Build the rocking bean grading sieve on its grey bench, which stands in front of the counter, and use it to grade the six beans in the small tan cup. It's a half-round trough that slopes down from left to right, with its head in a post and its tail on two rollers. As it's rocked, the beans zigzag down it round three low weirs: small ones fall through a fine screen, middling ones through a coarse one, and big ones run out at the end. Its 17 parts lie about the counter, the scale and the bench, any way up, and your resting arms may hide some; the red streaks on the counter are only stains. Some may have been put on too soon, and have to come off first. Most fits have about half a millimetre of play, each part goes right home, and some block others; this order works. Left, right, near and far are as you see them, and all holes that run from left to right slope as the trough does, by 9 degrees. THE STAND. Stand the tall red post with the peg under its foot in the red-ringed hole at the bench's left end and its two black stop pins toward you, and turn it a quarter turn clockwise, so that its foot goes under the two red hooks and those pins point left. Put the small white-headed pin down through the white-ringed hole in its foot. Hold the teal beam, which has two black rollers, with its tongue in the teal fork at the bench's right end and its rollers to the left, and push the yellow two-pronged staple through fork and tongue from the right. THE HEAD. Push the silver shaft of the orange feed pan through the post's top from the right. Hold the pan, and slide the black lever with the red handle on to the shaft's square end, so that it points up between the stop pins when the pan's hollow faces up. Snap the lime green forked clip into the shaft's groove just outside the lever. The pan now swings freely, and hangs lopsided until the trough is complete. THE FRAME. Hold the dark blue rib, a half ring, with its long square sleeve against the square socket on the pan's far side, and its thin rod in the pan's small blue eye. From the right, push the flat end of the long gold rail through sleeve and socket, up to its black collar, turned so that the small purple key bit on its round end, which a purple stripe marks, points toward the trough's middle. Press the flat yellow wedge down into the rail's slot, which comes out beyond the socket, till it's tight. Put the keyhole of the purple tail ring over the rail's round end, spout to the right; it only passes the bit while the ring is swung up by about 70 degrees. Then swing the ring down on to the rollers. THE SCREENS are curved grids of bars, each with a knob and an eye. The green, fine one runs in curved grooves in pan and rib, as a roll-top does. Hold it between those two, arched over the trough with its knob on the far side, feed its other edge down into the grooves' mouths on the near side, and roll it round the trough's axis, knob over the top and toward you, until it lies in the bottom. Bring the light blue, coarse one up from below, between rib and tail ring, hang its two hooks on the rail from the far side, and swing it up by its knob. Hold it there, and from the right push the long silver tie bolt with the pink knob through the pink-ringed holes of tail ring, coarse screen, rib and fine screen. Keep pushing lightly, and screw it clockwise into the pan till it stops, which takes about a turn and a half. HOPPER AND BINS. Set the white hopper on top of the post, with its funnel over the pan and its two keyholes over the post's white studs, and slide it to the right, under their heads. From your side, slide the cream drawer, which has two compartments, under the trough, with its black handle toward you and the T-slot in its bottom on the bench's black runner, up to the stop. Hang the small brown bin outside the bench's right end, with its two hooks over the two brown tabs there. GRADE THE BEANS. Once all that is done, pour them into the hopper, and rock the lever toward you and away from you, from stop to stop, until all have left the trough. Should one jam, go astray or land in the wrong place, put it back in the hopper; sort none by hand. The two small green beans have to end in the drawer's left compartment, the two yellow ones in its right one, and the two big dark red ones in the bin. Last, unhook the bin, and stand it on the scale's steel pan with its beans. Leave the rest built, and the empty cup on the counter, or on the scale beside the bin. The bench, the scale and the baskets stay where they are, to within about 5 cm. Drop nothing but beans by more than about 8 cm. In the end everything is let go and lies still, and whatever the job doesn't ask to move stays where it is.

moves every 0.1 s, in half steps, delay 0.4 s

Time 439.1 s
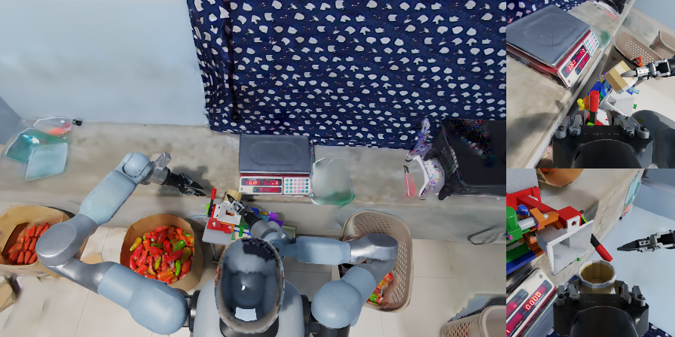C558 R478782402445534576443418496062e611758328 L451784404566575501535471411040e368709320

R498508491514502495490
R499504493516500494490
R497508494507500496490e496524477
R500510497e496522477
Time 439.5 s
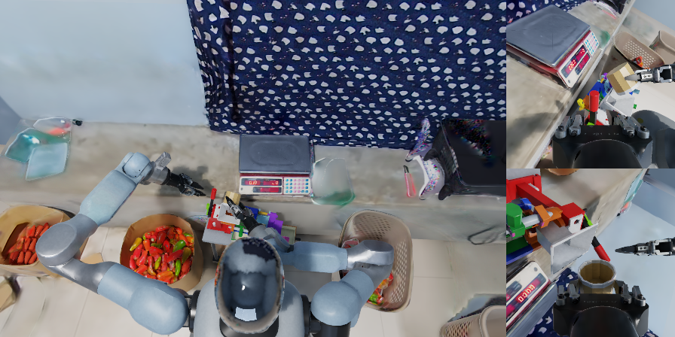C558 R477781400446526580440422485062e609764325 L451784404566575501535471411040e368709320

hold
hold
hold
hold
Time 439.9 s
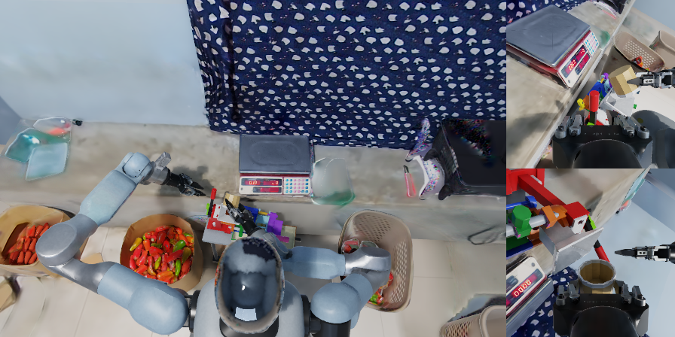C558 R477782399447521582437425479062e608769320 L451784404566575501535471411040e368709320

hold
hold
hold
hold
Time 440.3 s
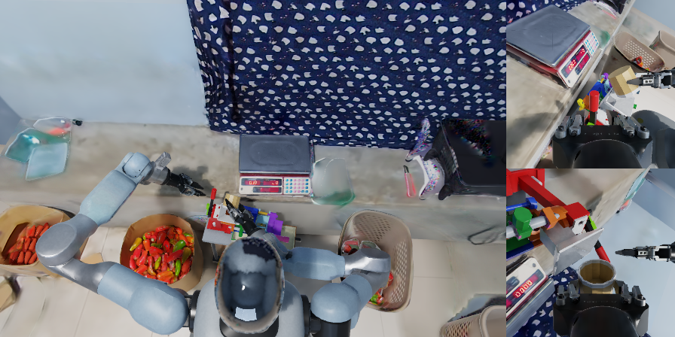C558 R477782399448521582437425479062e608770320 L451784404566575501535471411040e368709320

hold
R501490507486500505490
R505480514471498510490
R506462522471500515490e502506487
R510466526471502518490e495520483
R511482528468506521490
R515484538473508521490 Le503482503
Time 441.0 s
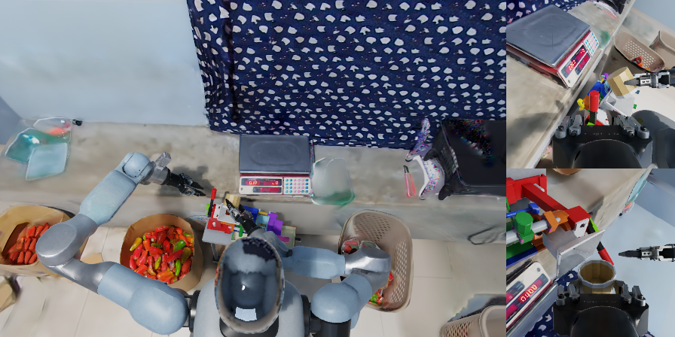C558 R477783400447528580439422487062e608770320 L451784404566575501535471411040e368709320

R515494540475510523490 Le503480503
R519502545475512523490e481530485
R517504546473512524490e474538483
R517508546473512524490
